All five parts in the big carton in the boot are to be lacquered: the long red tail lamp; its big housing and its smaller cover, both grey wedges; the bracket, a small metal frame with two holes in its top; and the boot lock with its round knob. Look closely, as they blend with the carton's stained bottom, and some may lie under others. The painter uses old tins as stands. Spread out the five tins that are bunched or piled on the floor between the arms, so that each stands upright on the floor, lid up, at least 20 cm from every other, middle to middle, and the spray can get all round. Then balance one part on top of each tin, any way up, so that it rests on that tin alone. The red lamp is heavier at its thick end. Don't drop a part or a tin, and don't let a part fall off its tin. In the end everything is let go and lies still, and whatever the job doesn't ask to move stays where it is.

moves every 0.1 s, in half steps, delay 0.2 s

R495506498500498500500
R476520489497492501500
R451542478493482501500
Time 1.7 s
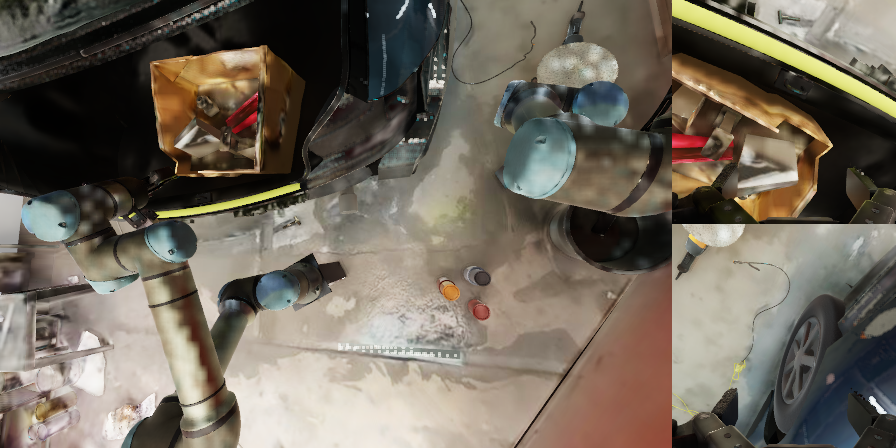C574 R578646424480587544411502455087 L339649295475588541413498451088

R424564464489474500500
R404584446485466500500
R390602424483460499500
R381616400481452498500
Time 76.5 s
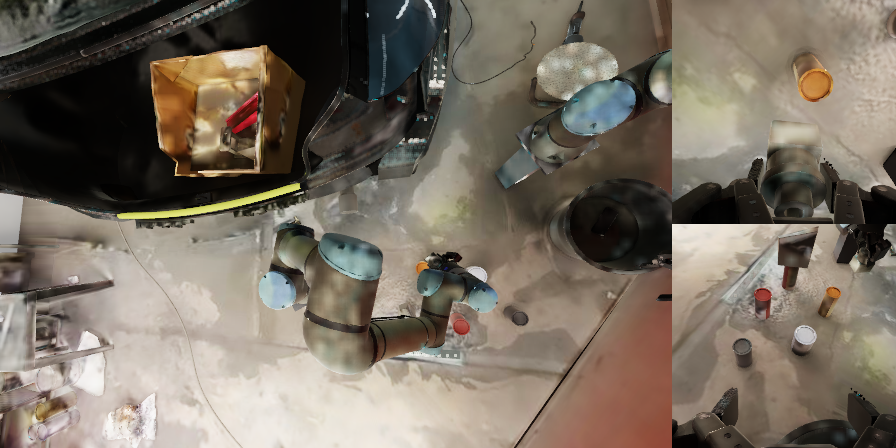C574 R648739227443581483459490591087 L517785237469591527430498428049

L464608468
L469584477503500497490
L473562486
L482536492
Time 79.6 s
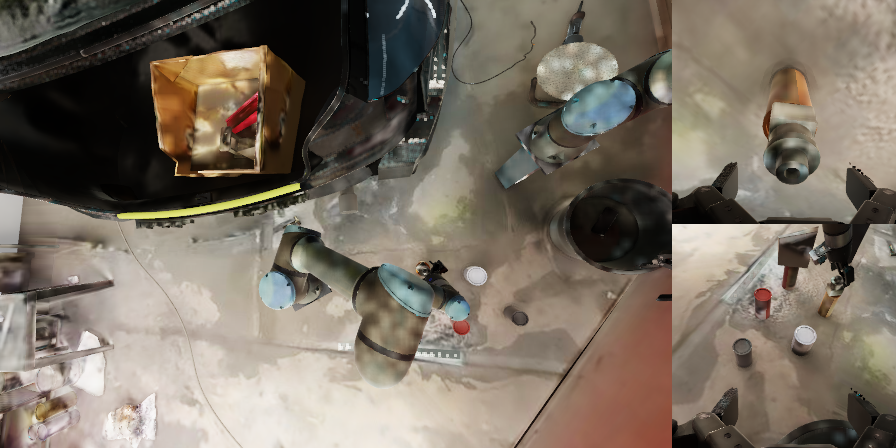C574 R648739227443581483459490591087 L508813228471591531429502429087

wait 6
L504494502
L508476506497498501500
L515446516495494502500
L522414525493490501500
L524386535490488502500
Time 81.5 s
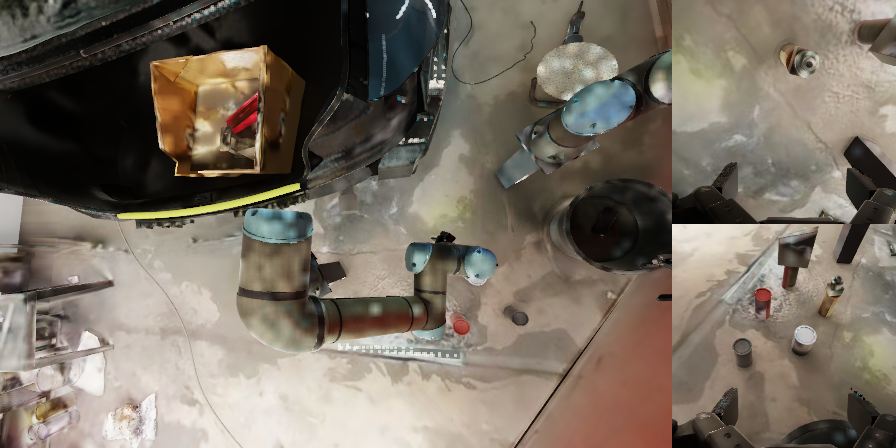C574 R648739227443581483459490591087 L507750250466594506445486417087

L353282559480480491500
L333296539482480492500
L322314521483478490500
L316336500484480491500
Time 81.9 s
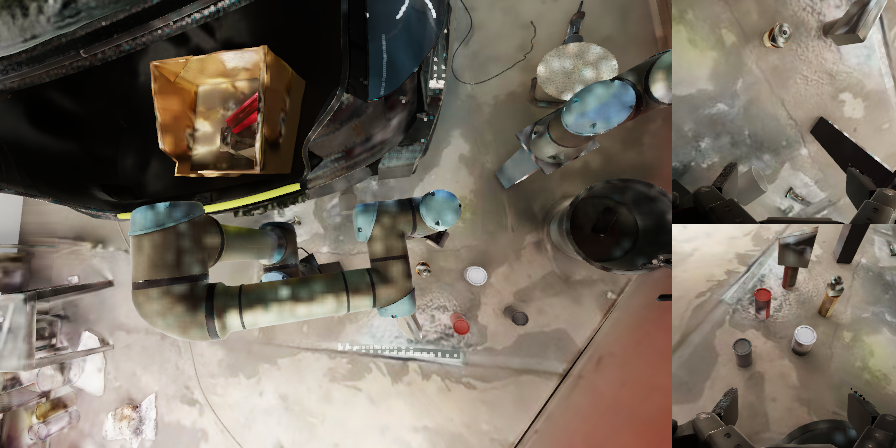C574 R648739227443581483459490591087 L484709263470595490456477413087

L319360484485482489500
L328382468487484490500
L343406460490486489500
L365428454491488491500
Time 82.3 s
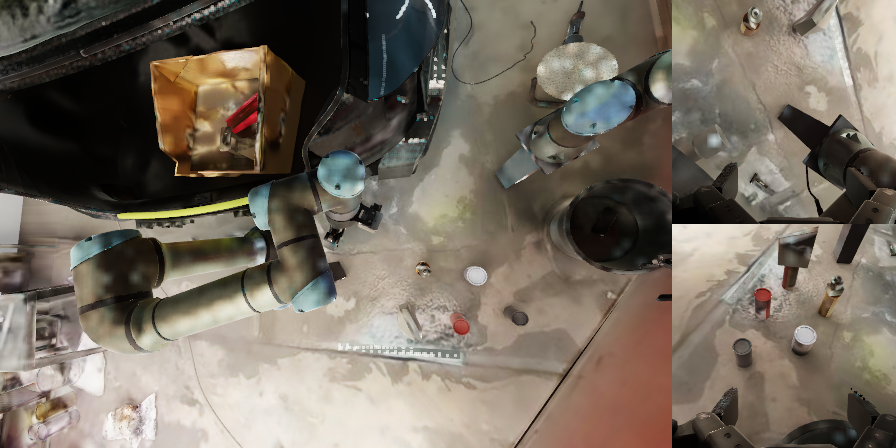C574 R648739227443581483459490591087 L454682263476595479464471411087

L390448457493490492500
L420464464496492494500
L451478478497496497500
L480490491
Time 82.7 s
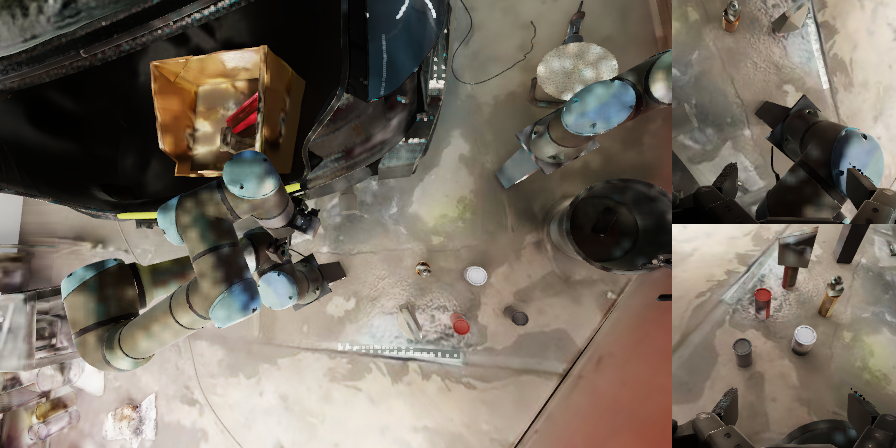C574 R648739227443581483459490591087 L426667254485594471470467410087

L496496498
hold
hold
hold
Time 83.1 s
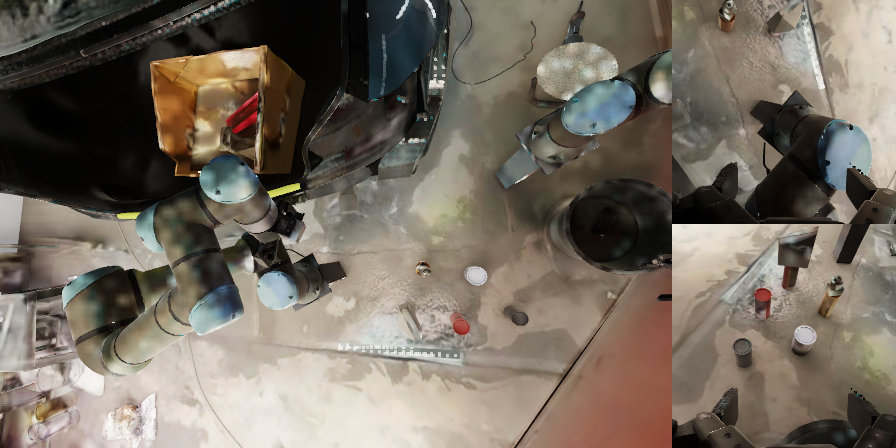C574 R648739227443581483459490591087 L422665253487594470471467410087

L500500504501498498500
L499500522503494497500
L496502547510486493500
L490502570512480492500
L479500591516476490500
L463498606519472491500
L443496617523468493500
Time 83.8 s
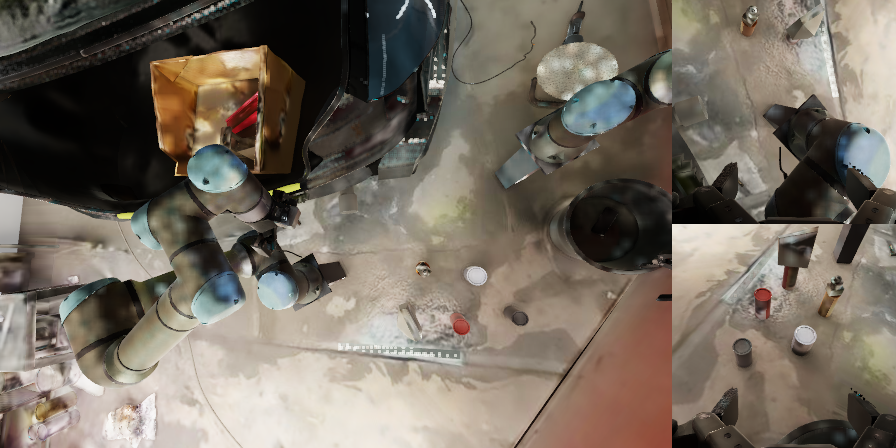C574 R648739227443581483459490591087 L421665259492596473476472407087

L423494621524466495500
L403494618525466498500
L386492607526466501500
L377490592525468503500
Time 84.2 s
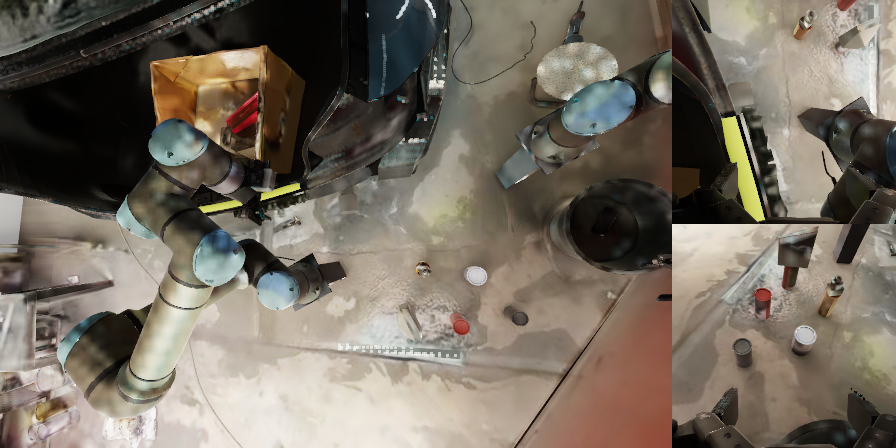C574 R648739227443581483459490591087 L410664283501599488496488401087

L377490574520470505500
L387492556517476506500
L408492538511480505500
L443494520507488503500
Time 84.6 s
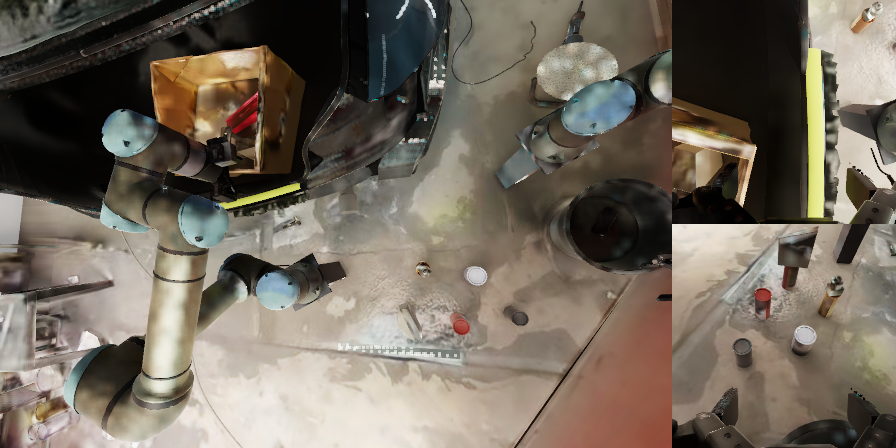C574 R648739227443581483459490591087 L388662299501600503516503401087

L474498508504494502500
L493500501
hold
hold
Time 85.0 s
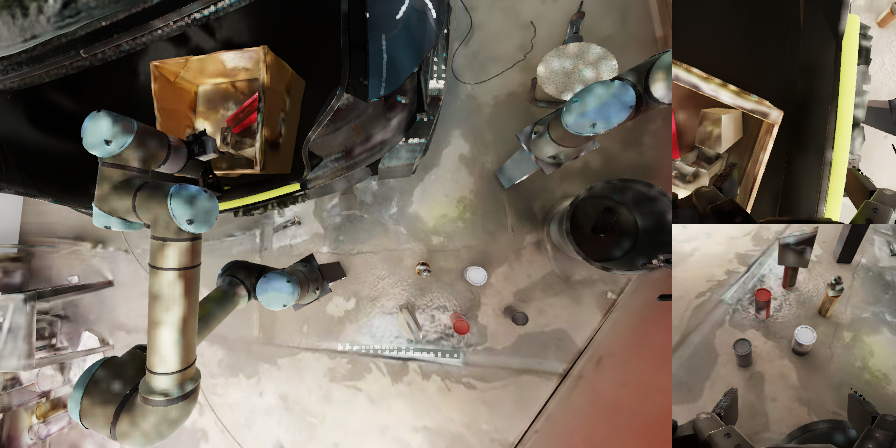C574 R648739227443581483459490591087 L379661303498600507523507403087

hold
L500510515499498497500
L499538555497494488500
L493574602497486477500
L477606634499482469500
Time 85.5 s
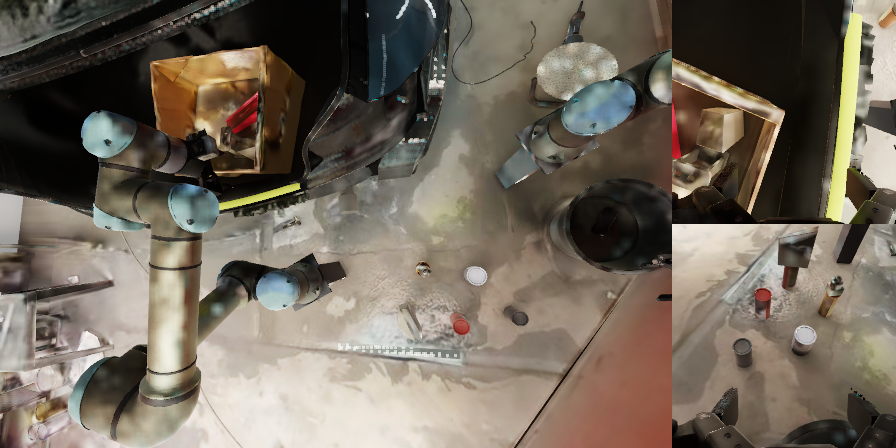C574 R648739227443581483459490591087 L378662303498600508524508403087

L459622635502480466500
L451616614503482469500
L459582571503488479500
L479538532500494491500
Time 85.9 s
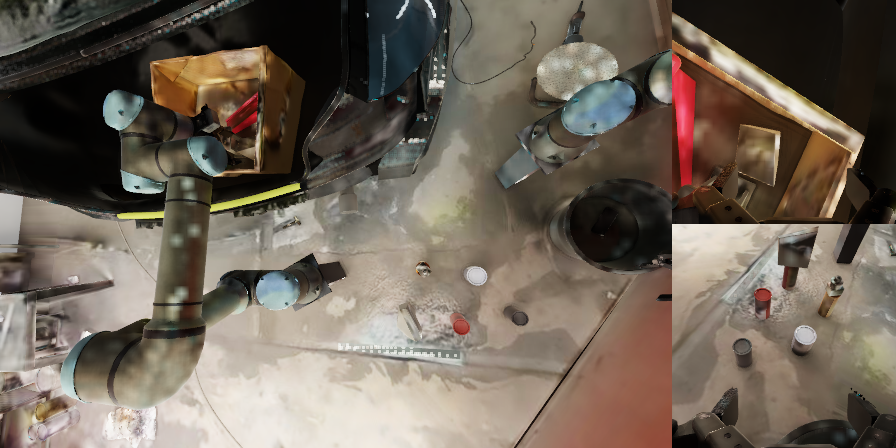C574 R648739227443581483459490591087 L375678325515599508534502406087

L494510508
hold
hold
hold
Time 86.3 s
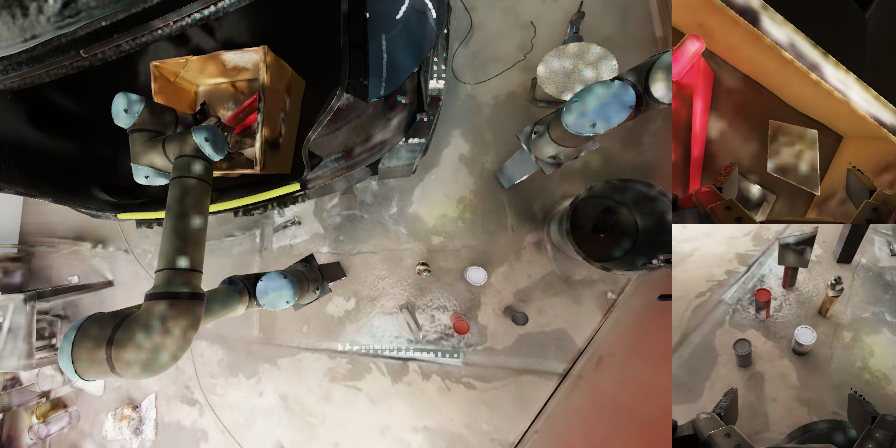C574 R648739227443581483459490591087 L370689334523597510539500408087

hold
L504510502500500500483
L506520501500500500483
L508526501500502500484
L508526501
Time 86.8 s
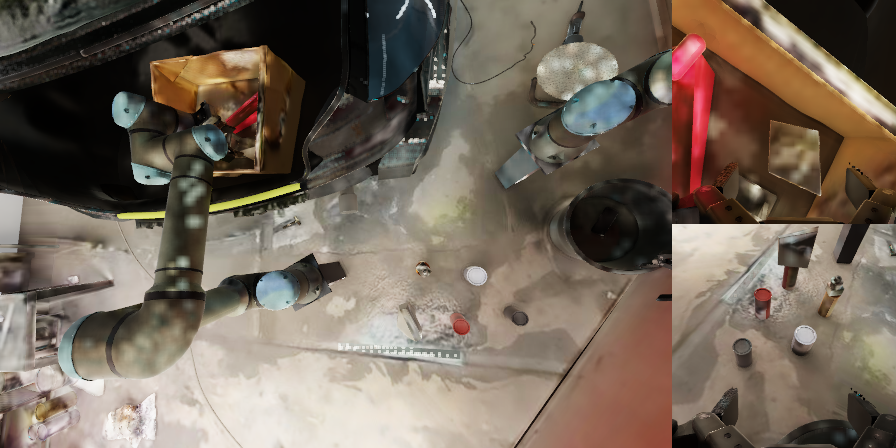C574 R648739227443581483459490591087 L370689334523597510539500408079

L506518501
L504518500
L504518500
L504518500
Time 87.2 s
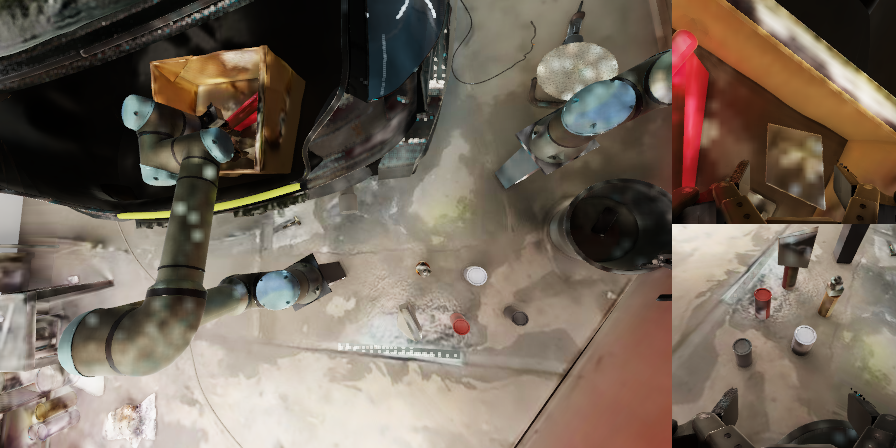C574 R648739227443581483459490591087 L371693334524597510539500408071

L506516501
L504514500
L504512500
L502506501
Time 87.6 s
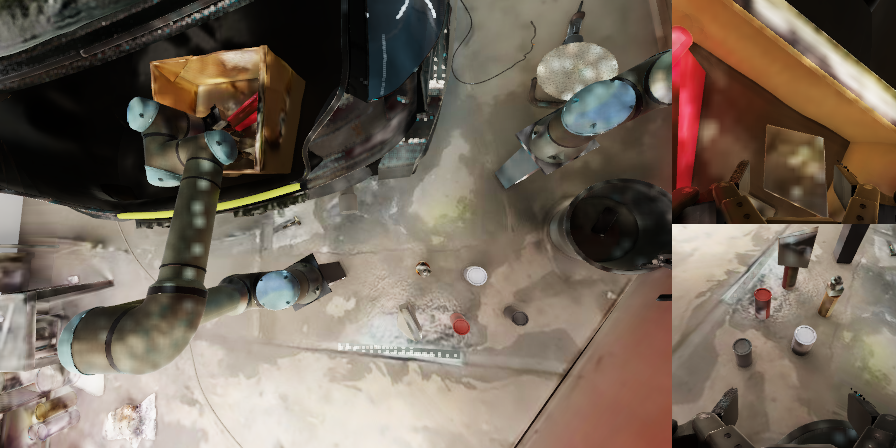C574 R648739227443581483459490591087 L372696334524597510539500408071

L500502500500500500460
L500500500500500500460
L500498500502500501460
L500498500502500501460
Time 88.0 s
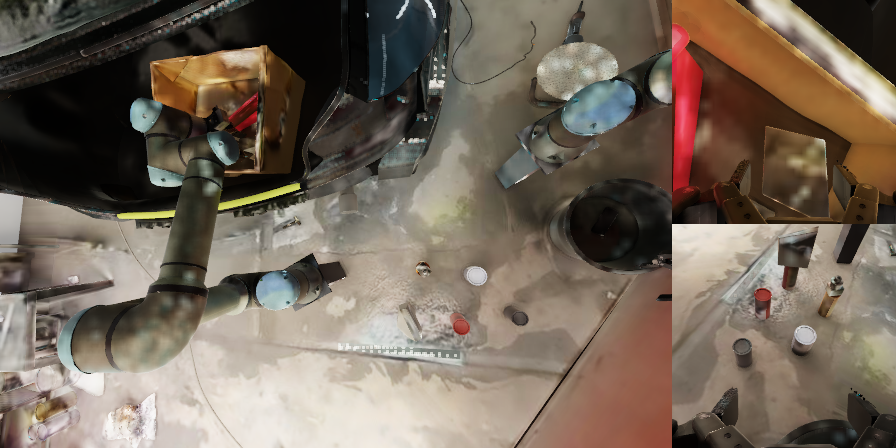C574 R648739227443581483459490591087 L372697334524597510539500408062

L500498500500500500460
L501496498500500500460
L496486500500500500460
L491478500
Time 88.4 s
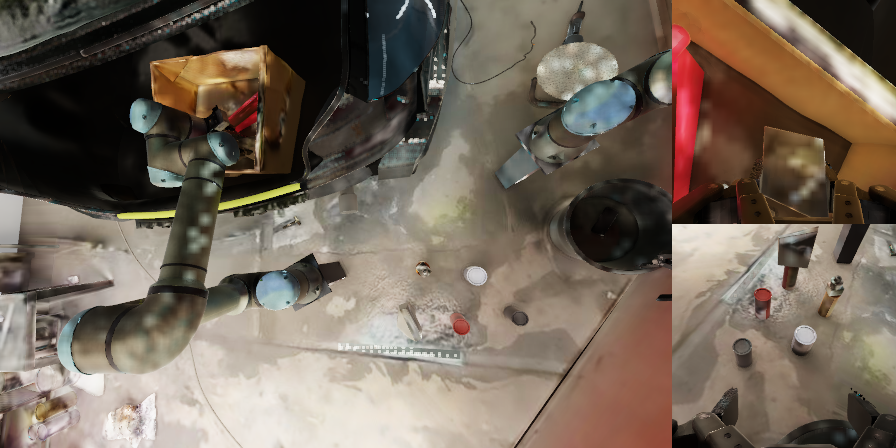C574 R648739227443581483459490591087 L372697334523597510539500408047

L487470501
L485470500
L489480500
L496490500
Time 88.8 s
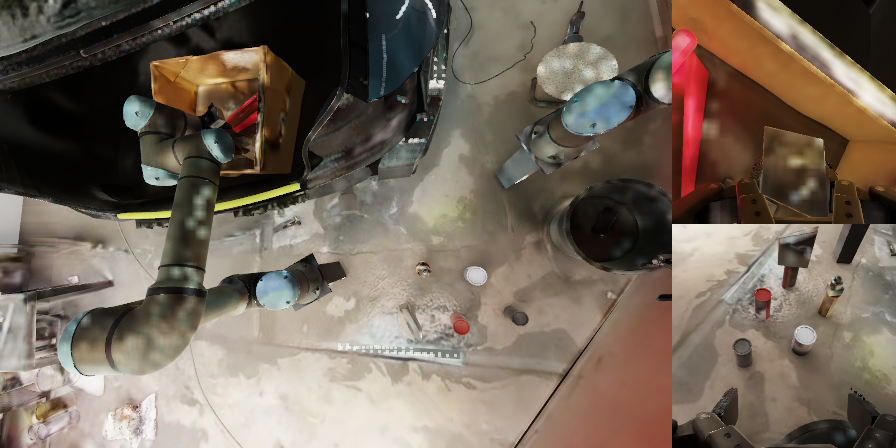C574 R648739227443581483459490591087 L371694334523597510539500408047

hold
hold
L502454496507510510490
L502352481520528529490
L503262455531544547490
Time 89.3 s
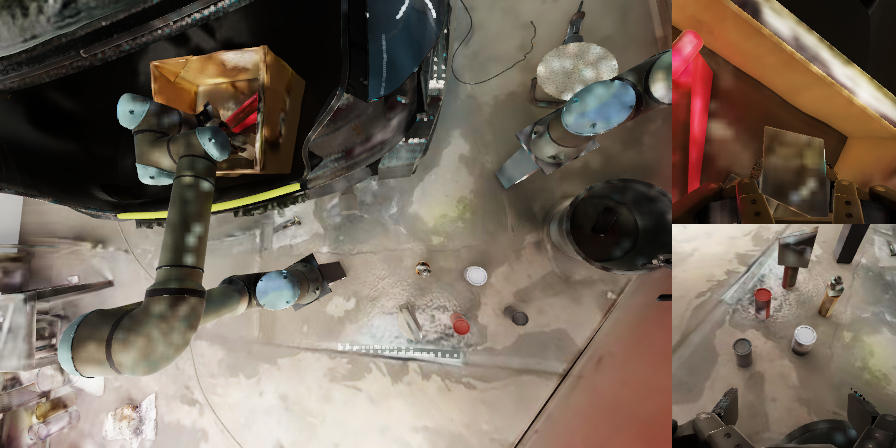C574 R648739227443581483459490591087 L370691334523597510538500408047

L499278445529538544490
L499382464515520524490
L499468488506506507490
hold
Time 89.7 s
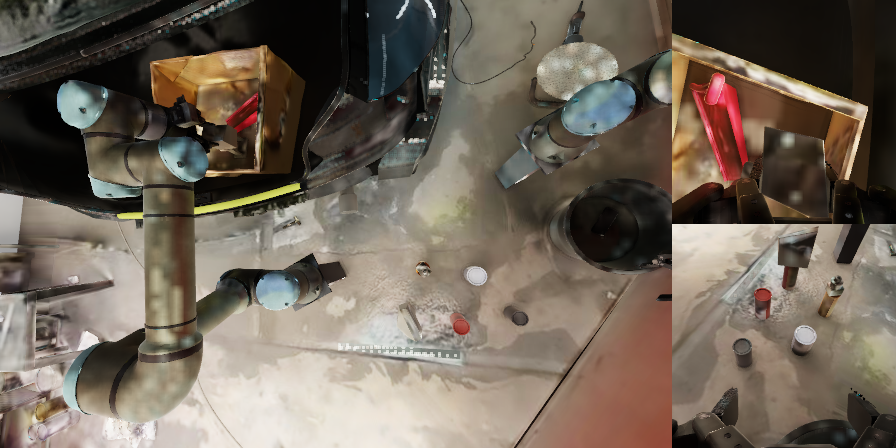C574 R648739227443581483459490591087 L370658328504598522516521403047

hold
hold
hold
L513498495498502499490
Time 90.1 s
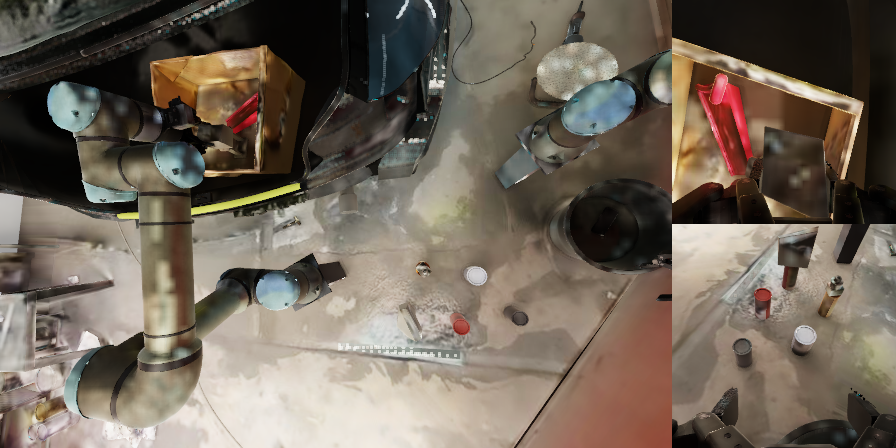C574 R648739227443581483459490591087 L370654326502597524513523404047

L548486480496512498490
L595472455495526498490
L632456426493540497490
L650450396490548498490
L646448371487554499490
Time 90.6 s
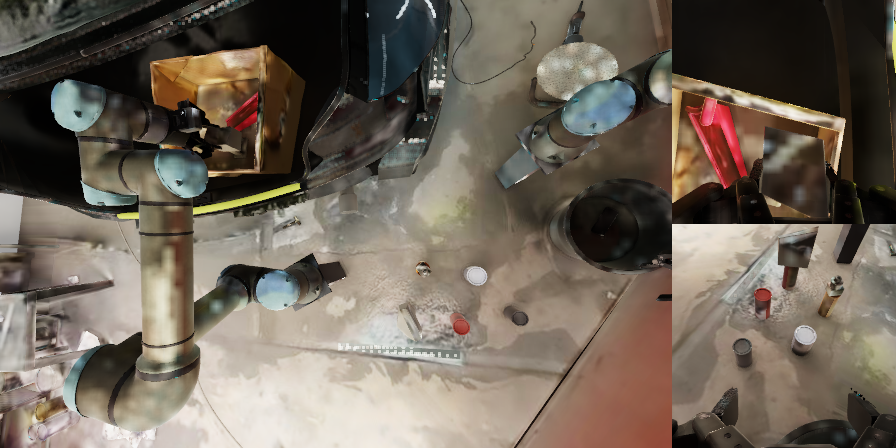C574 R648739227443581483459490591087 L381651321505598521503521402047

L627452351487556499490
L598456342487556499490
L566464348488554501490
L538472368490548502490
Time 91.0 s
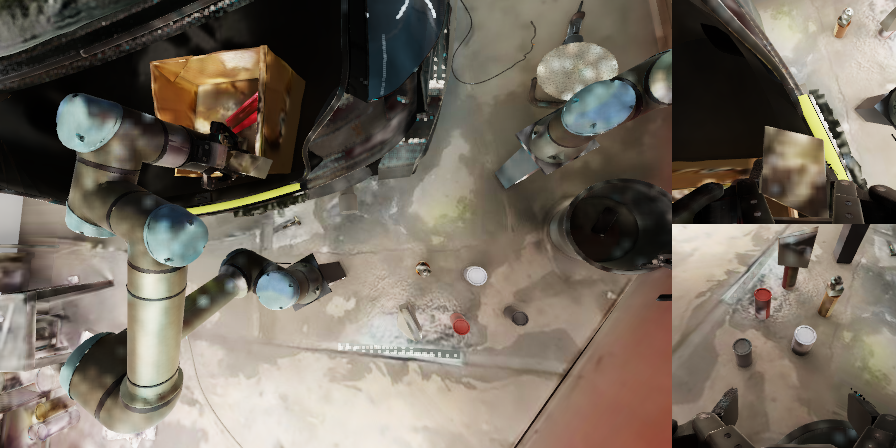C574 R648739227443581483459490591087 L406642297512599510470513405047

L516482397493536501490
L505488436496522500490
L502494472497510501490
L501498494
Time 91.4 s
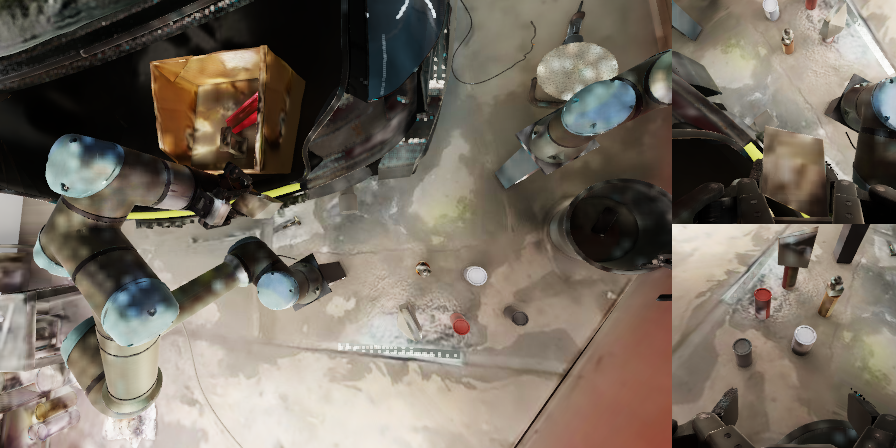C574 R648739227443581483459490591087 L413638276512599501446508416047

hold
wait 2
L535512509496508498490
L624548521485530500490
L737602515470558499490
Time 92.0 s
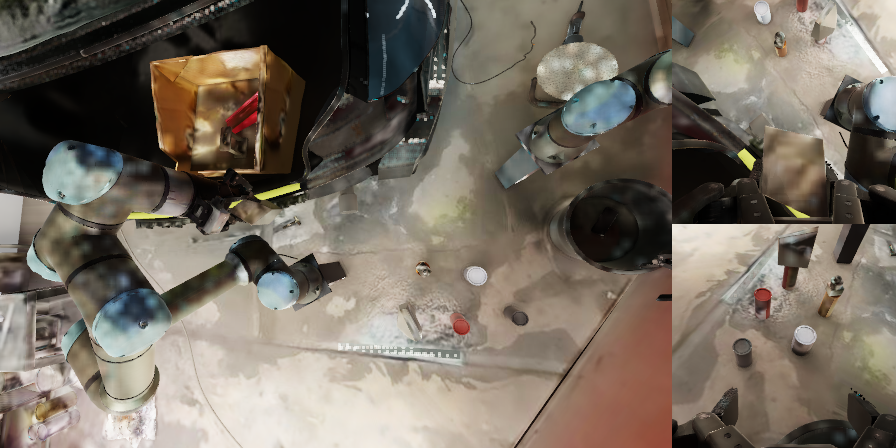C574 R648739227443581483459490591087 L414637272512599499442506419047

L687584503476546500490
L711610466471554500490
L726638422468560503490
L693622427472552505490
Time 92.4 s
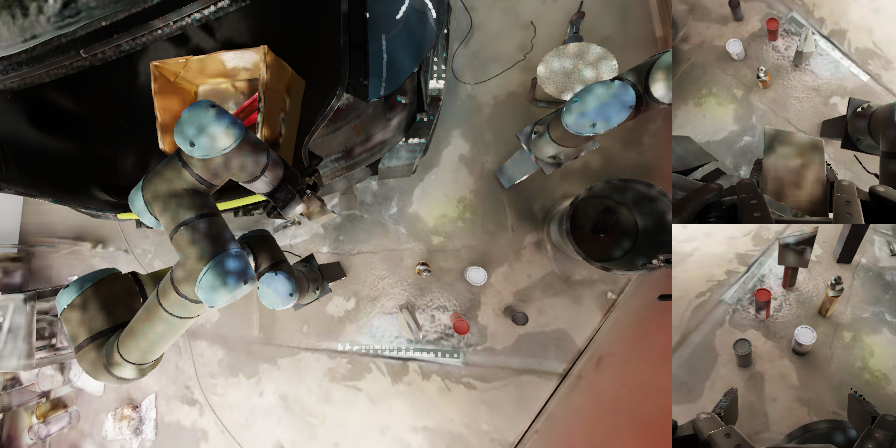C574 R648739227443581483459490591087 L446651274510598482422496438047

L636604417479540504490
L587574434486528502490
L572564443488522503490
L515516487
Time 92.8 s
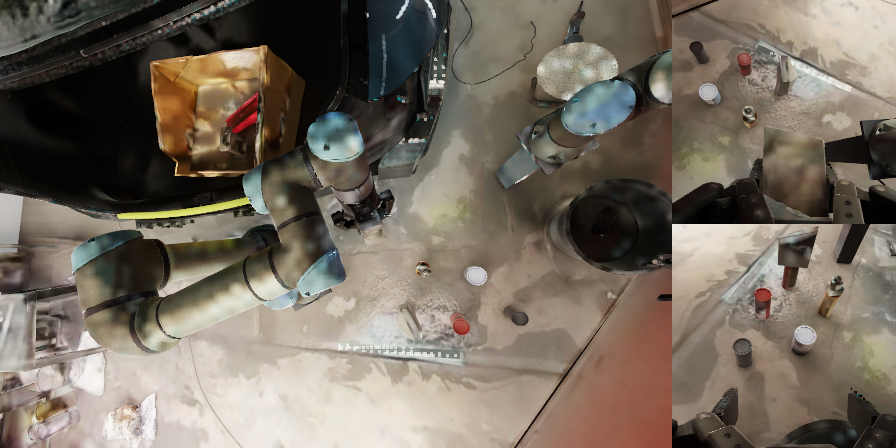C574 R648739227443581483459490591087 L478672261500593464407487465047

hold
hold
hold
hold
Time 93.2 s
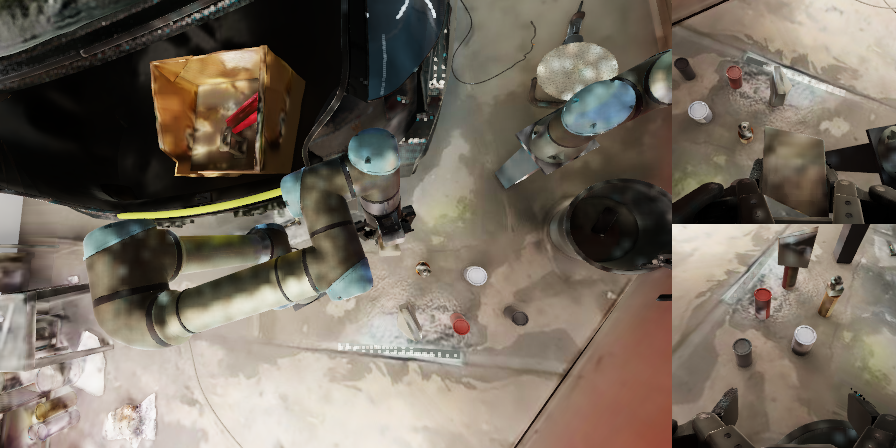C574 R648739227443581483459490591087 L484677256497592461405484471047

L510506498500502500490
L540522494501508498490
L584548485503514497490
L624576473504522495490
L657608453504528495490
L677638428504534495490
L686668400507536494490
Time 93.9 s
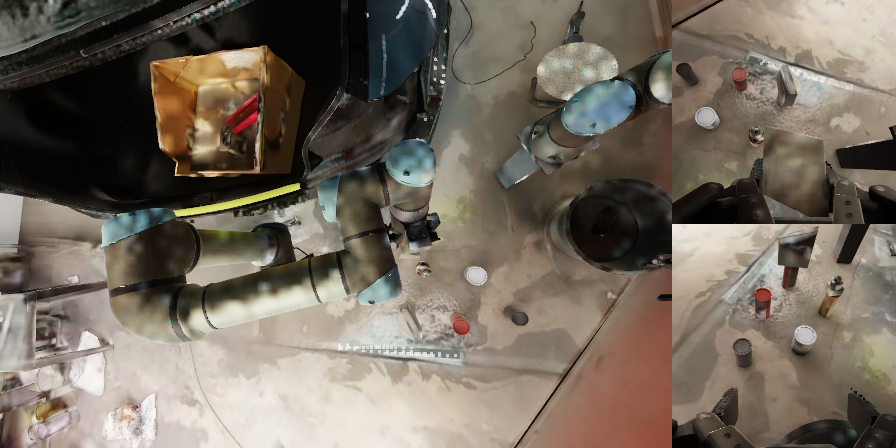C574 R648739227443581483459490591087 L500688253495593463403487481047

L681694371508540493490
L666718342506542492490
L599644393502528495490
L580654380502526495490
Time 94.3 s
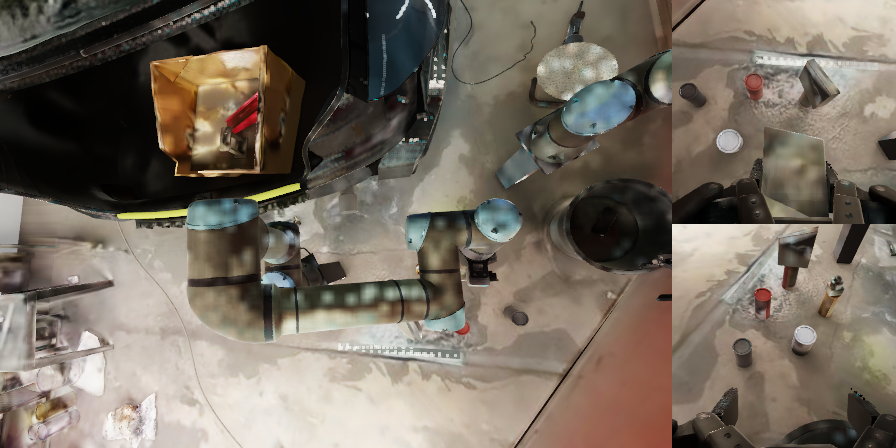C574 R648739227443581483459490591087 L533719234490595469400491504047

L570682358503530493490
L558660372504528495490
L533656379504526495490
L521672367503528493490
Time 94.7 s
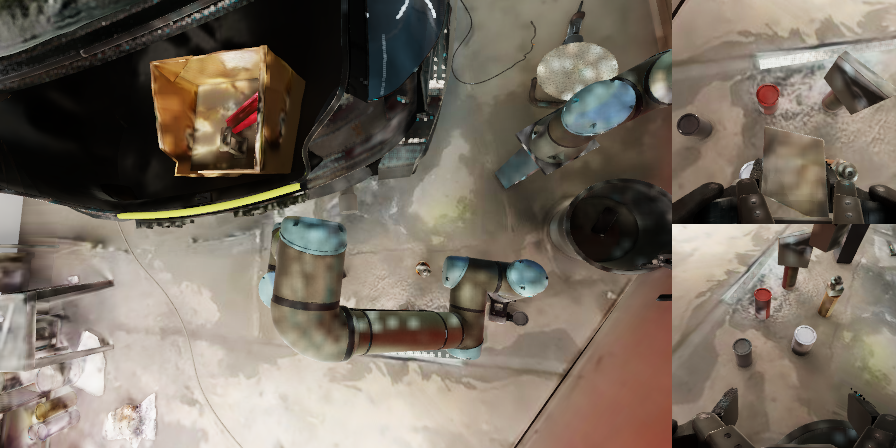C574 R648739227443581483459490591087 L549752209488595473403494523047

L508726326503536493490
L486696356503532493490
L474664383502526495490
L472624415500520496490
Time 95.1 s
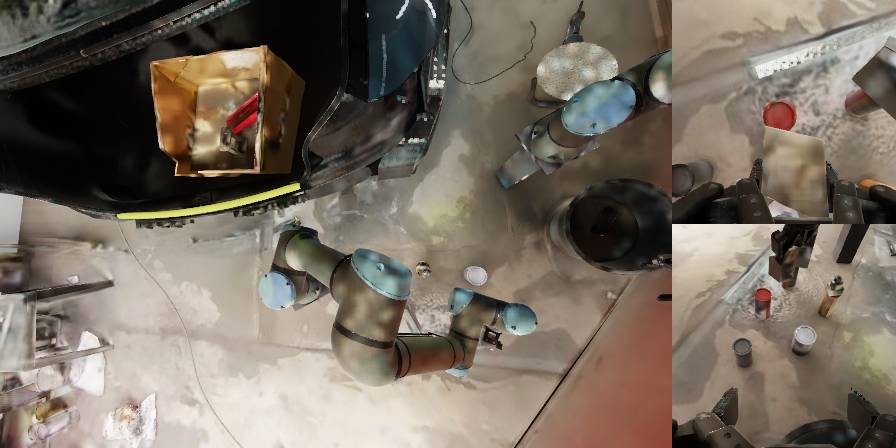C574 R648739227443581483459490591087 L552784184487596477408497540047

L480576447499512497490
L491532476
L499508493
hold
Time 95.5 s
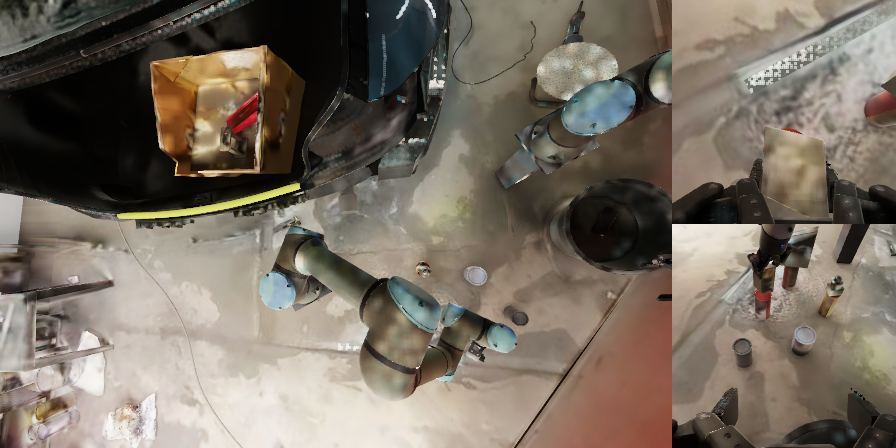C574 R648739227443581483459490591087 L547805170487597479414500550047

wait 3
L501508498
L501514498
L502518496502502501490
L502518496
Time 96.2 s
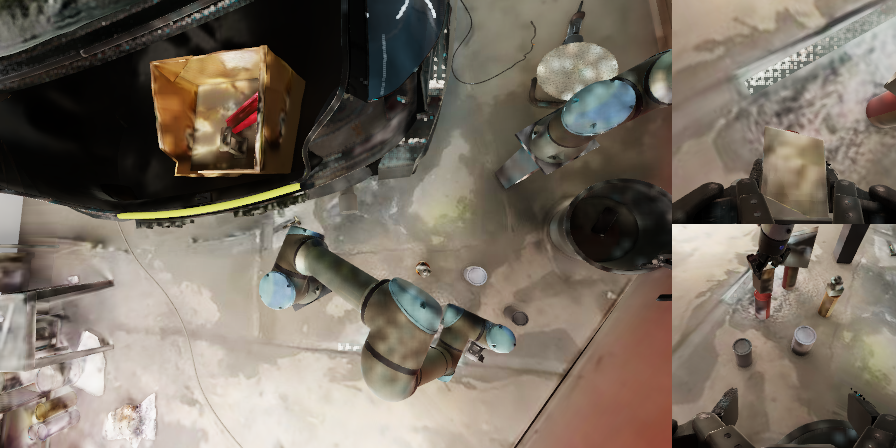C574 R648739227443581483459490591087 L547807169487597479414500551047

L501512498
L498512499
L501510498
L501510498
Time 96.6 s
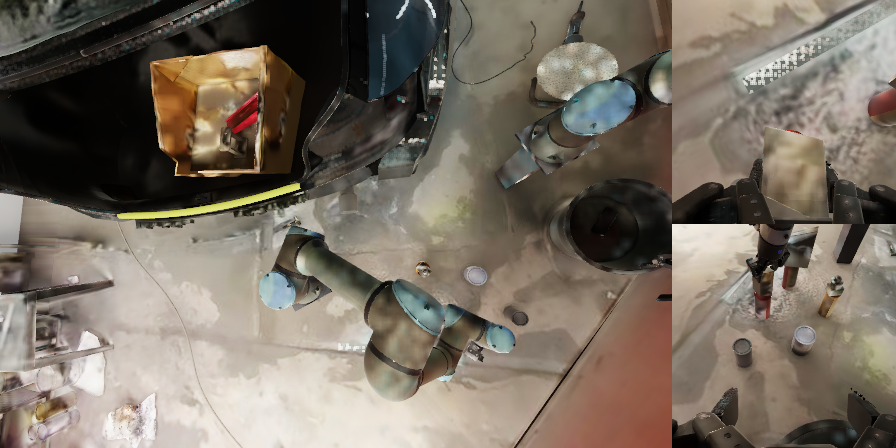C574 R648739227443581483459490591087 L547809169487597480414499551047

L501506498
L501502498501500498540
L501500498501500498540
L498498499500500500540
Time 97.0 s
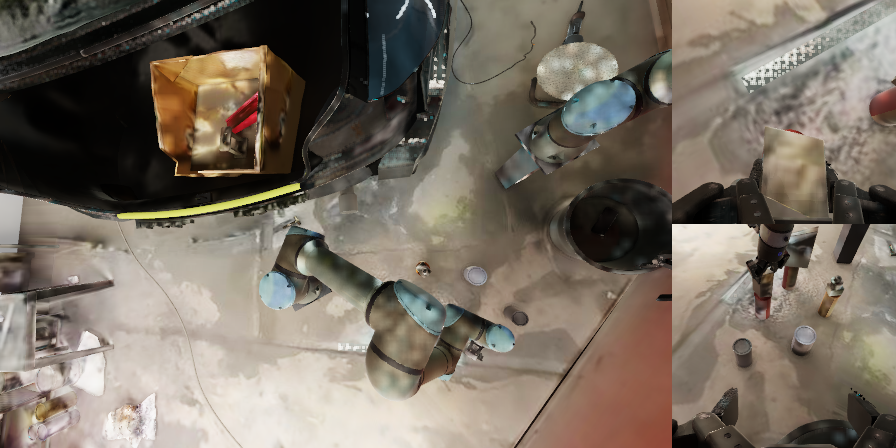C574 R648739227443581483459490591087 L548811169487597480414499551047

L498498499500500500534
L500486500500500500522
L502474501500500500510
L501476498
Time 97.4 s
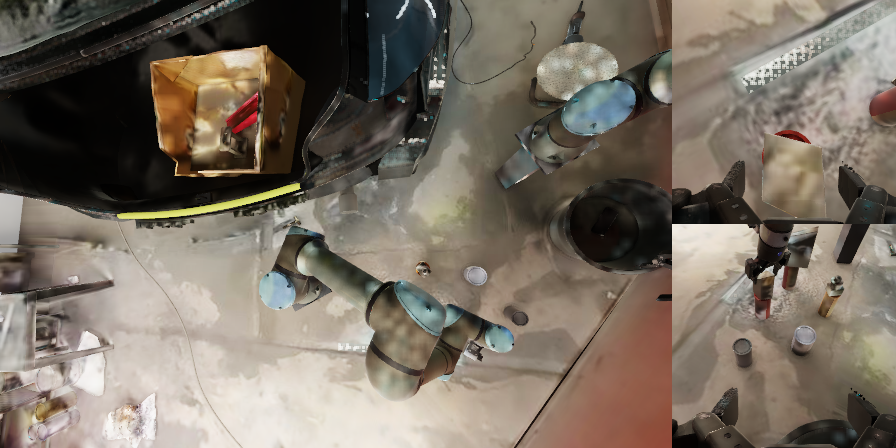C574 R648739227443581483459490591087 L547811169487597480414499551083

L500476500
L500474500
L500476500
L500490500
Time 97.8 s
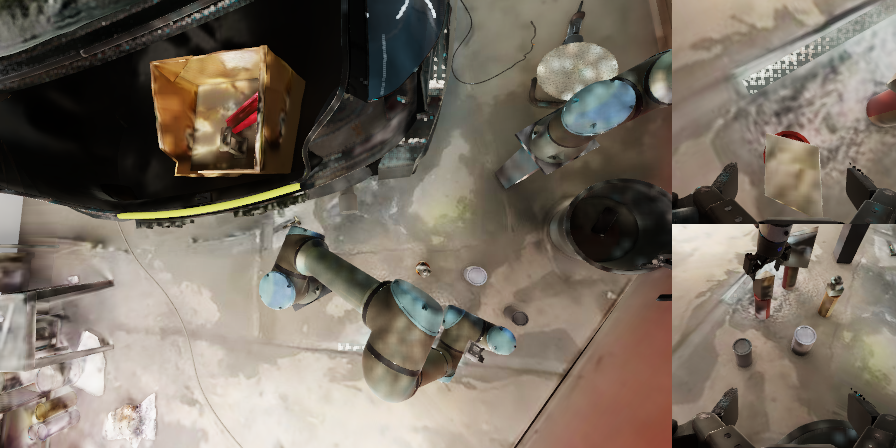C574 R648739227443581483459490591087 L547807169487597480414499551088

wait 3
L504490506
L513462525
L525422557498498499500
L533382592499496497500
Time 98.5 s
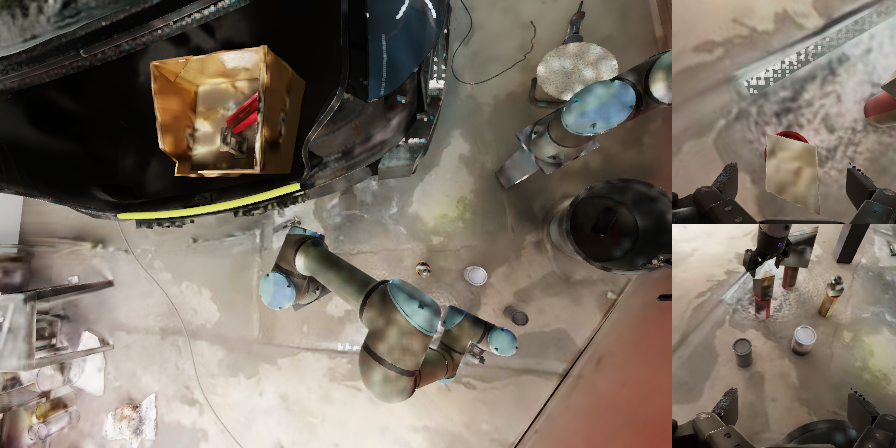C574 R648739227443581483459490591087 L548804169487597480414499551088

L533346622499494497500
L523314649499492497500
L502288674498492499500
L474270694496492498500
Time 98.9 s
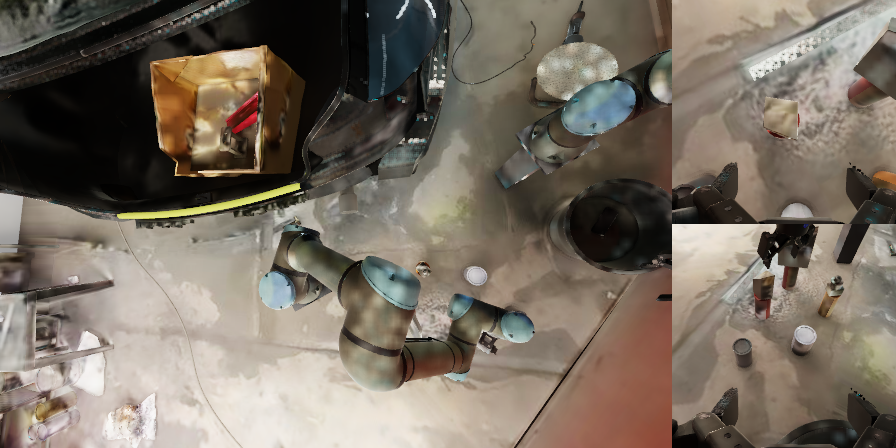C574 R648739227443581483459490591087 L553781187488597479413500549088

L440262706496492498500
L452346632499494497500
L426346629499494497500
L389328645498492499500
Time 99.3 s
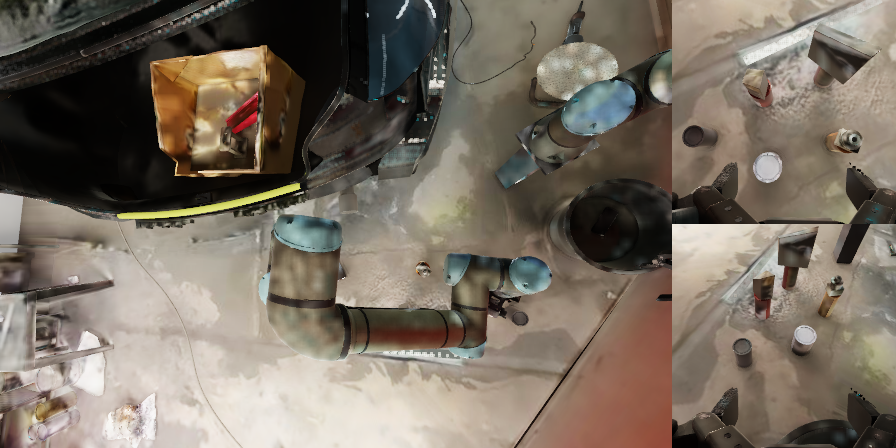C574 R648739227443581483459490591087 L548740221490597477410502544088

L400348628496494498500
L383360609498494499500
L347352606498494499500
L365368595499492497500
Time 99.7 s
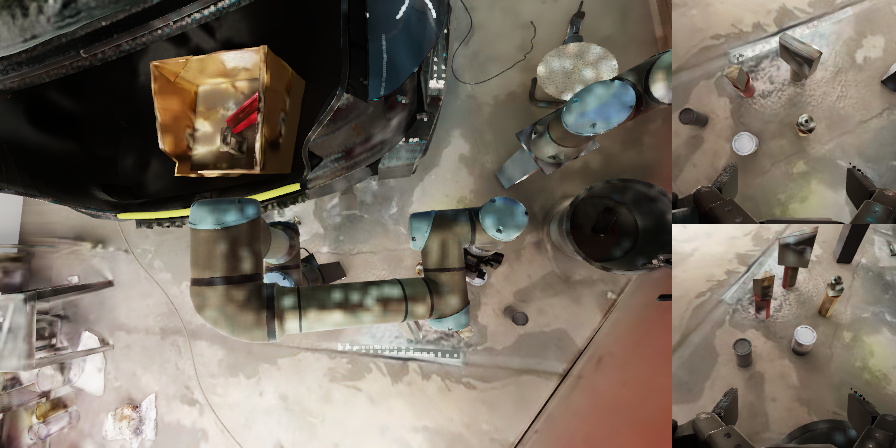C574 R648739227443581483459490591087 L531713244492596475409503541088

L358386572497494497500
L334388561497494497500
L274358567497492497500
L290386537499492497500
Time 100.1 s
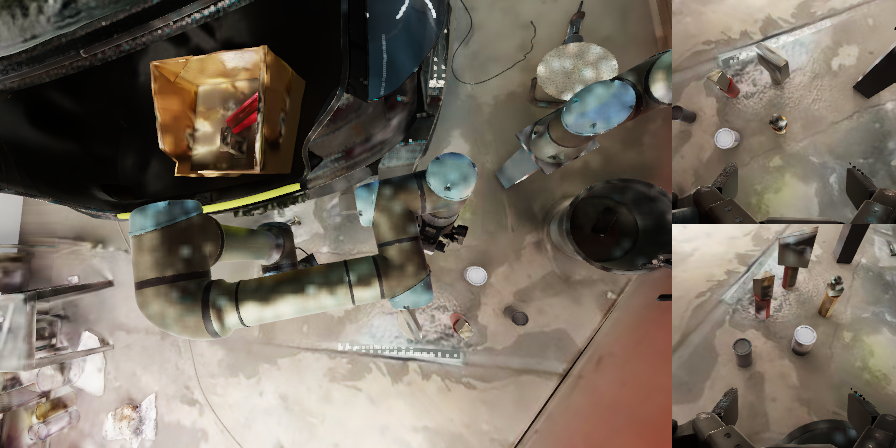C574 R648739227443581483459490591087 L505690260494596473407504537088

L313412516499494497500
L347434503499494497500
L385456497
L432476496
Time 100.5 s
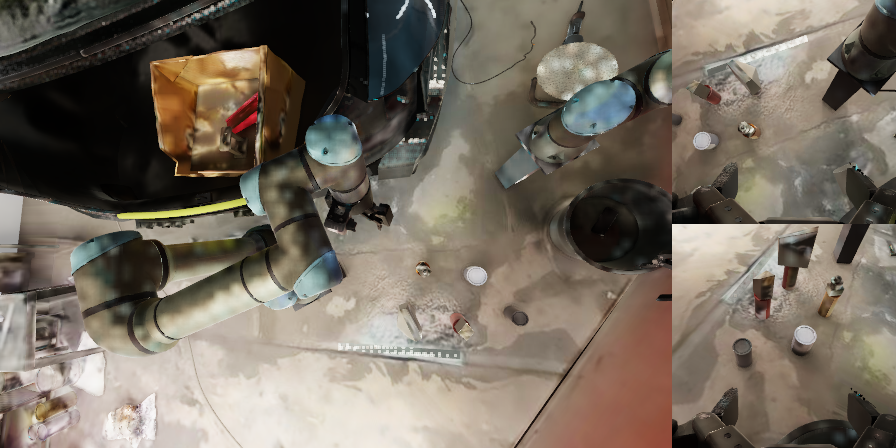C574 R648739227443581483459490591087 L471670266497596472406507533088

L471492496
L494500499
hold
hold
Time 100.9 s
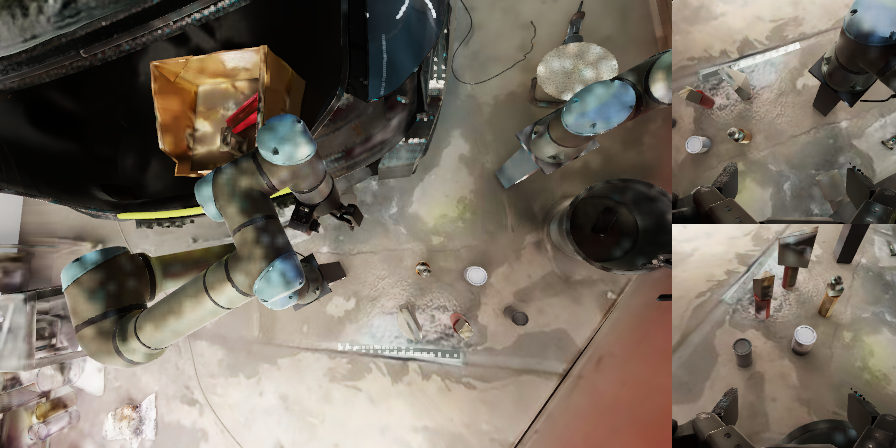C574 R648739227443581483459490591087 L455665266498596472405507531088

hold
L491496511501498498500
L465482539510496493500
L426464576518492489500
L385444604530488487500
L351432611536484488500
